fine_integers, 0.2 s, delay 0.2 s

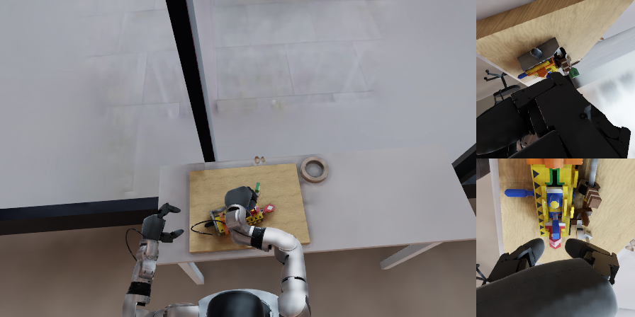R 352 -32 146, 8 -34 -94, 95 30 -3, 27, tips -12 59 127, -12 94 124, -47 34 57. L 308 189 153, 28 -88 -39, 90 11 42, 54, tips 30 45 122, 32 108 127, 51 33 44. Camera -41 -21 1173, 49 0 -87, -3 -100 -2
35240,-3246,14589,16865,22999,-3391,2670,-1153,5923,12672,-1217,9432,12429,-4734,3447,5688,30763,18947,15313,15258,13006,-5127,5381,2950,4463,12159,3191,10801,12726,5103,3323,4446

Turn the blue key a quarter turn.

35210,-3336,14008,16895,23047,-3374,2353,-1157,5890,12679,-1222,9451,12433,-4734,3447,5684,30766,18970,15292,15259,13019,-5125,6044,2931,4527,12160,3178,10737,12722,5102,3324,4442
